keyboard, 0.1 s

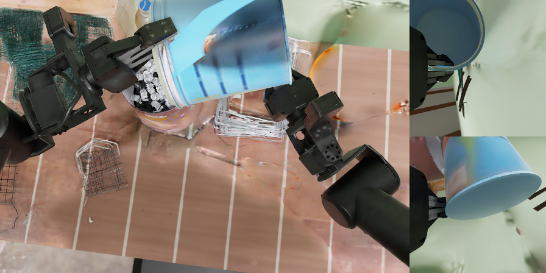R 75 797 306, -45 -4 89, 88 12 45, 0. L -81 631 275, 88 -20 43, -21 -98 -2, 14. Camera 984, -4 98 19, 100 4 0

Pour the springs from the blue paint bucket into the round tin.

R> d1 f2 j1 L> d4 r2 j2 x14
